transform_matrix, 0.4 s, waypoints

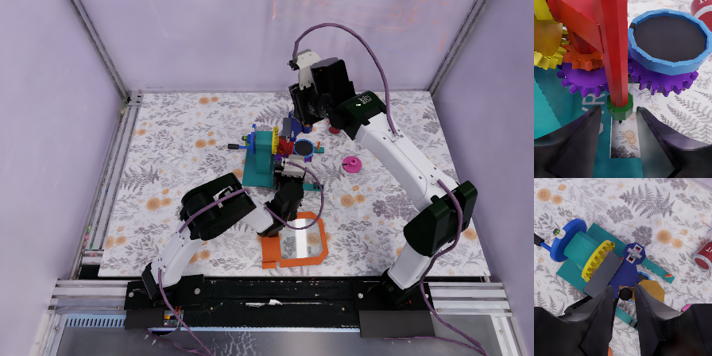R 402 -56 303, 71 40 -57, 51 -86 2, 22. L 379 -36 69, 99 -7 -7, -7 -100 -4, 32. Camera -194 15 965, 51 2 -86, 1 -100 -1
right matrix: 0.486 0.506 0.713 0.402 0.306 -0.862 0.403 -0.056 0.819 0.023 -0.574 0.303; gripper: 0.022
left matrix: 0.072 -0.073 0.995 0.379 -0.046 -0.996 -0.070 -0.036 0.996 -0.041 -0.075 0.069; gripper: 0.032

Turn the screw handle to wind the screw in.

right matrix: 0.485 0.505 0.714 0.405 0.307 -0.863 0.402 -0.057 0.819 0.024 -0.574 0.297; gripper: 0.000
left matrix: 0.072 -0.081 0.994 0.383 -0.050 -0.996 -0.077 -0.037 0.996 -0.044 -0.076 0.070; gripper: 0.000
